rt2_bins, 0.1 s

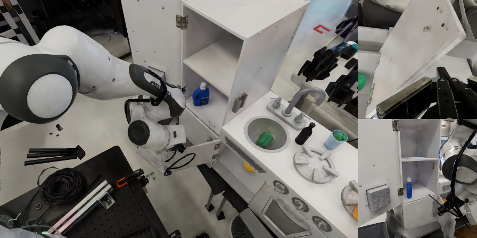R 552 175 153, 48 19 -86, -33 94 2, 0. Camera 299 -251 987, 31 51 -80, 86 -52 0

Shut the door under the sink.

0 127 125 128 128 128 128 255
